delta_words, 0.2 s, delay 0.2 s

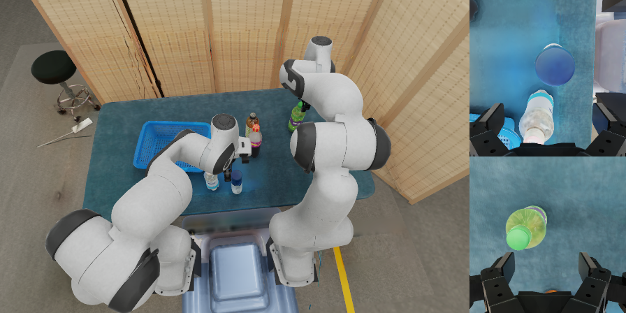R 288 913 767, 1 100 1, 4 1 -100, 64. L -46 939 457, -1 100 2, 6 2 -100, 85. Camera 1162, -2 88 48, 100 2 0

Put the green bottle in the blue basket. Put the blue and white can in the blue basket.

R right 7 down 13 away 26 tipleft 1 close 1 L right 26 down 15 near 3 tipnear 1 ccw 1 tipright 1
